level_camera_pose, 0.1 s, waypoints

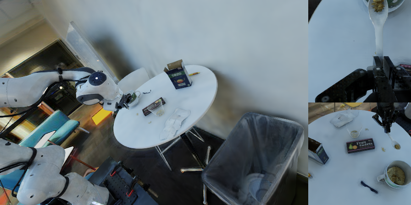R -423 396 750, -25 79 55, 92 2 40, 10. Camera 515, -29 50 82, 87 50 0
R394599437475579555592502540010

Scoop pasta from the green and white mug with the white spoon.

R392604423480582554594501533000
